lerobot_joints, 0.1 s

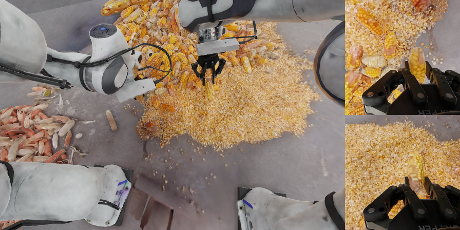R joints 14 33 15 -97 -2 97 12, 459 -58 126, -51 -17 -84, -29 96 -2, 35. L joints 5 -3 -14 -158 -2 155 -42, 382 246 87, 0 0 -100, -54 84 0, 35. Camera 74 3 703, 35 11 -93, 14 -99 -7
{"right_j1.pos": 13.5, "right_j2.pos": 32.8, "right_j3.pos": 14.6, "right_j4.pos": -96.7, "right_j5.pos": -2.3, "right_j6.pos": 96.7, "right_j7.pos": 11.5, "right_grip.pos": 40, "left_j1.pos": 4.6, "left_j2.pos": -3.5, "left_j3.pos": -14.0, "left_j4.pos": -158.4, "left_j5.pos": -1.6, "left_j6.pos": 154.9, "left_j7.pos": -41.5, "left_grip.pos": 40}

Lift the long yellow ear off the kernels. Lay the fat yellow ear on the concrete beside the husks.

{"right_j1.pos": 13.0, "right_j2.pos": 32.6, "right_j3.pos": 14.6, "right_j4.pos": -96.6, "right_j5.pos": -1.0, "right_j6.pos": 96.0, "right_j7.pos": 11.4, "right_grip.pos": 0, "left_j1.pos": 5.0, "left_j2.pos": -5.4, "left_j3.pos": -14.2, "left_j4.pos": -159.7, "left_j5.pos": -2.5, "left_j6.pos": 154.1, "left_j7.pos": -40.4, "left_grip.pos": 0}
